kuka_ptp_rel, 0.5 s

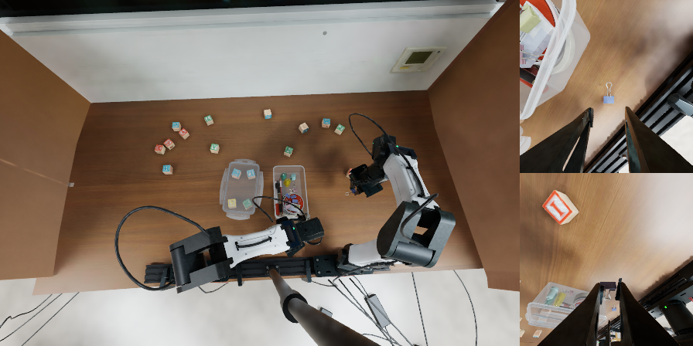R joints -18 93 65 -67 -6 48, 248 -311 111, -6 13 -99, -91 -41 0, 18. L joints -75 101 60 -41 -3 -17, 92 -66 57, 8 -11 -99, -83 -55 -1, 38. Camera 15 41 918, 36 -2 -93, -5 -100 0

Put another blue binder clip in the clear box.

R: PTP_REL {A1 16.02, A2 -0.49, A3 0.29, A4 -0.08, A5 -0.31, A6 3.22}
R: GRIP(3.9)
